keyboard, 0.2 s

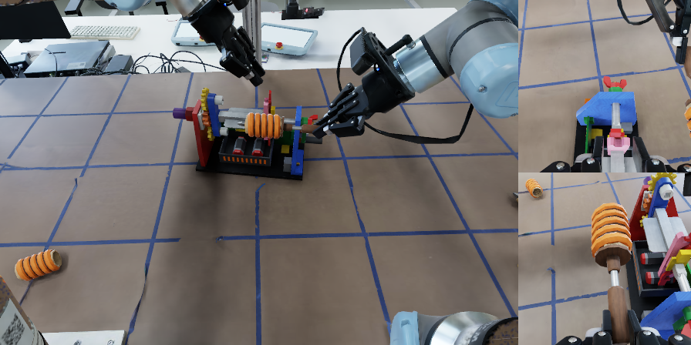R 112 391 446, -68 73 9, 15 1 99, 17. L -12 347 572, 59 80 -9, -15 0 -99, 29. Camera 612, -2 76 65, 100 2 0

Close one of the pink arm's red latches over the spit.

R> x17 L> d3 f5
